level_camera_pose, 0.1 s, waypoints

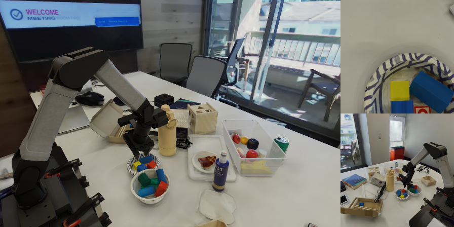R -126 524 610, -30 88 36, 75 -1 66, 41. Camera 633, 0 46 89, 100 1 0
R469631402470588536575499566041

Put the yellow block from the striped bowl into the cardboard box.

R466635405469589535575501566040
